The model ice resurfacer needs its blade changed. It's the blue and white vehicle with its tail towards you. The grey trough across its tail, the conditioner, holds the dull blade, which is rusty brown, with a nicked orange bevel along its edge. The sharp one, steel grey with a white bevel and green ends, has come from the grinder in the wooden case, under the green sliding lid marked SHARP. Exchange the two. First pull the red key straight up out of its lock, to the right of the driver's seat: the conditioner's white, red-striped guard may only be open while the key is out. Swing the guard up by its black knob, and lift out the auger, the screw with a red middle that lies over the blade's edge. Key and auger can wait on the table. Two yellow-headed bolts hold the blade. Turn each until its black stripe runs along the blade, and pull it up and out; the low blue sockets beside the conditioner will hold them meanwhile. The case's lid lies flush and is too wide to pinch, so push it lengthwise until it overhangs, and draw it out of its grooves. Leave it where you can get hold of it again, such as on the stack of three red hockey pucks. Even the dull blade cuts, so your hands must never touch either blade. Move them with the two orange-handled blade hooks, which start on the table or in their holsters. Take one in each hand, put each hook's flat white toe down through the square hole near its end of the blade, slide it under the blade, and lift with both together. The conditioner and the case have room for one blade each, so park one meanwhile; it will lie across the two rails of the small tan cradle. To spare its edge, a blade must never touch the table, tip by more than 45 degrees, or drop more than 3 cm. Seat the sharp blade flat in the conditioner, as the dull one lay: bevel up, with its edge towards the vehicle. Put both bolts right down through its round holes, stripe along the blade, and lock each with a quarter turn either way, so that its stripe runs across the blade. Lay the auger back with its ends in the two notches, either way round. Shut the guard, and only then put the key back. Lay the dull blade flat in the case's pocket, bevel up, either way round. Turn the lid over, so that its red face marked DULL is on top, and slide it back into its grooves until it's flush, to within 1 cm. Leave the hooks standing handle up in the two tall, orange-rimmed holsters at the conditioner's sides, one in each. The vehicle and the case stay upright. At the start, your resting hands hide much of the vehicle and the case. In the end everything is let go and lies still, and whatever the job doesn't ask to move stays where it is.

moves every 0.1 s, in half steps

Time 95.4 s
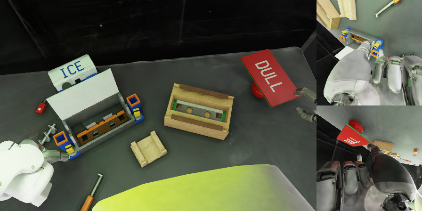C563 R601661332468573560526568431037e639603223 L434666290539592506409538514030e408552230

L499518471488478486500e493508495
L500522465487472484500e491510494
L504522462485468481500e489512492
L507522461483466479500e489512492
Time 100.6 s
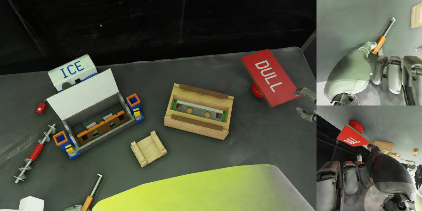C563 R601661332468573560526568431037e639603223 L447691262530564571592499461014e394583206

L500478502
L500470502
L499462504
L499454504
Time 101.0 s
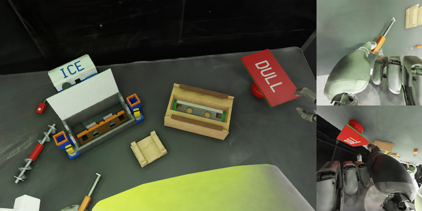C563 R601661332468573560526568431037e639603223 L447684261530565570592499460014e394587192

L498464514509510506490
L495480519516520515490e493478519
L495484519517526519490e485460542
L500488512515528519490
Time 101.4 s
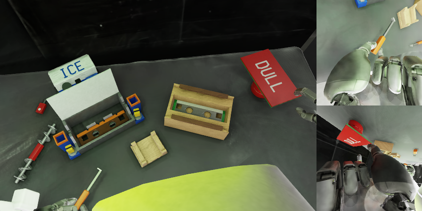C563 R601661332468573560526568431037e639603223 L446679265535560572584514448014e395590187

L497484518515526519490
L495484519515526519490
L495484519517526519490
L495484519517526517490
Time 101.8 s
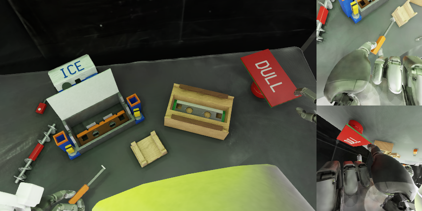C563 R601661332468573560526568431037e639603223 L445676269540557572569533435014e394589189

L495484519515526517490
L497484520515526519490
L497484520517526519490
L495484519517526519490
